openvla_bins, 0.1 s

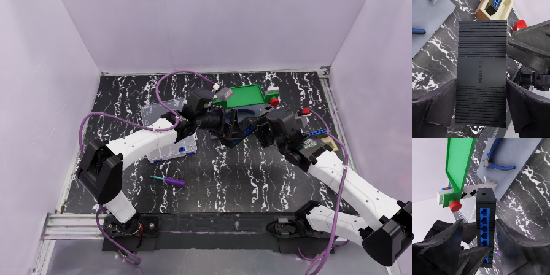R 167 -41 852, -11 -41 90, 43 80 42, 48. L 99 -19 873, 83 1 55, 54 23 -81, 67. Camera 939, -2 -51 -86

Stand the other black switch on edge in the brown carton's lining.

127 128 130 128 128 128 141 128 128 128 128 128 128 148
